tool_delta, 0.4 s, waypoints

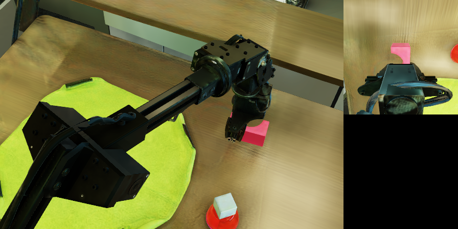R 100 592 406, 0 100 0, -33 0 -95, 29. Camera 640, 0 81 58, 100 0 0

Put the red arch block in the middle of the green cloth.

R366570489499498504471
